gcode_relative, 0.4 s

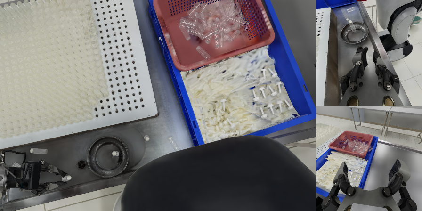R 354 -446 251, 90 36 -25, 37 -93 1, 121. L 194 310 49, -23 -87 -44, -97 26 0, 14. Camera 189 28 936, 17 -4 -98, -21 -98 0

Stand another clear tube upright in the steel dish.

T2 G91 G1 X10.2 Y9.1 Z7.9 A27.1 B-6.6 C1.8 S0.0
